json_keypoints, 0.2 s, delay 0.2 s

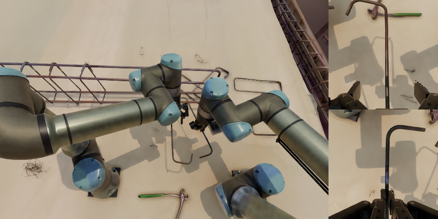R 210 -111 195, 1 -1 -100, -37 93 -1, 7. L 240 25 188, -33 -1 -94, -5 100 0, 87. Camera -125 33 956, 49 3 -87, 2 -100 -2
{"right": {"points": [208.9, -109.9, 314.8, 215.0, -123.3, 195.0, 205.0, -98.5, 194.7]}, "left": {"points": [280.4, 26.0, 300.9, 237.8, 78.0, 188.0, 242.7, -29.0, 187.7]}}

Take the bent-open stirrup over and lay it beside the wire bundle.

{"right": {"points": [209.1, -110.2, 315.0, 213.9, -120.4, 195.1, 206.5, -101.8, 194.9]}, "left": {"points": [280.4, 26.2, 300.6, 237.8, 58.1, 187.9, 241.3, -9.4, 187.7]}}
